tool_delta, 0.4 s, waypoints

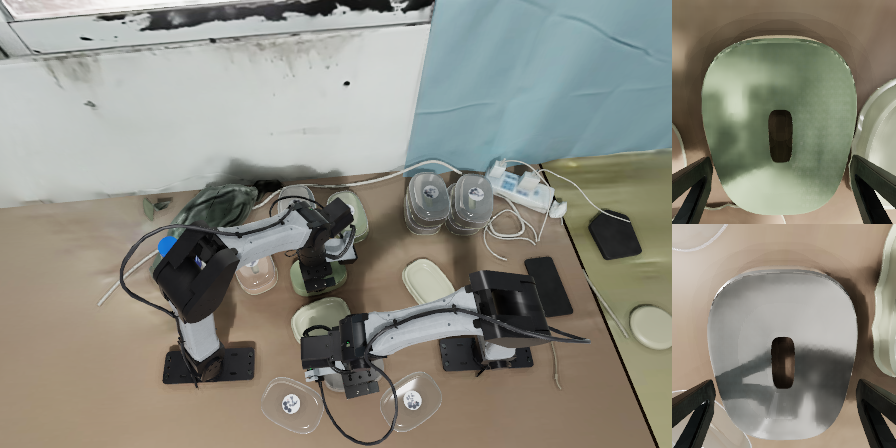R 30 926 140, 0 100 0, -21 0 98, 97. L -61 929 358, 0 100 0, 28 0 -96, 97. Camera 973, -1 89 46, 100 1 0

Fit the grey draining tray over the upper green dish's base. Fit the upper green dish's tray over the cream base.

R499499507501497500495 L500501503500499501496
